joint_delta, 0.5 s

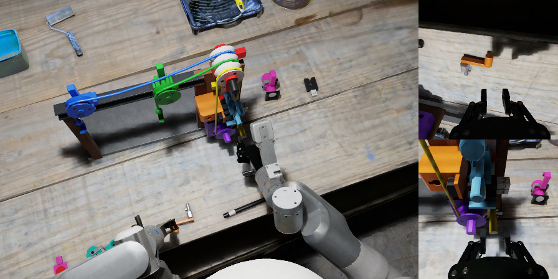R joints 1 27 -24 -132 58 48 -62, 451 -178 155, 86 -3 -50, -4 -100 0, 24. L joints -64 49 81 -131 37 -6 -80, 321 86 89, 31 -19 -93, -3 98 -21, 23. Camera 119 34 1067, 37 -12 -92, -31 -95 0

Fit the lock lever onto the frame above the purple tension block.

R496491505500491508507501 L369421661506518575499501
